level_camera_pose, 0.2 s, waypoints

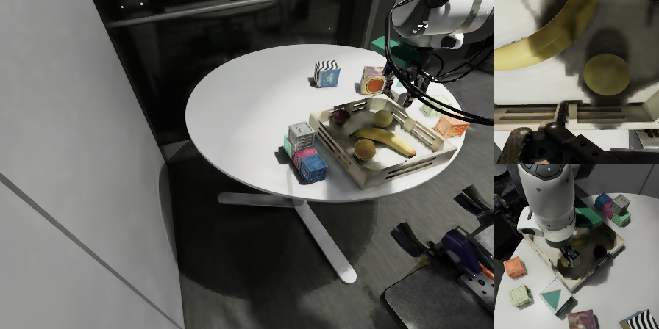R 417 446 673, -2 100 0, -28 0 96, 87. Camera 547, -5 72 69, 100 7 0
R604612418498600500472500596087

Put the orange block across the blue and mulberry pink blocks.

R625609411500600499484501599087
